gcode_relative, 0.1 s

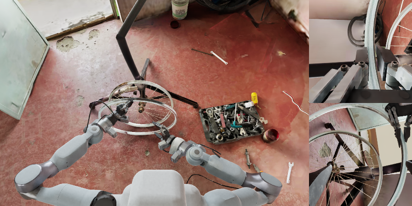R 421 57 463, 61 76 -22, 29 4 96, 100. L 567 175 530, 75 -64 -13, -14 3 -99, 13. Camera 23 -30 1634, 43 6 -90, 2 -100 -6

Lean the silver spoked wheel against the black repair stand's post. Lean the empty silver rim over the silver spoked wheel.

T1 G91 G1 X0.0 Y0.0 Z0.0 A0.0 B0.0 C0.0 S101.4
T2 G91 G1 X13.0 Y-2.1 Z-2.4 A-0.2 B1.2 C0.1 S0.0
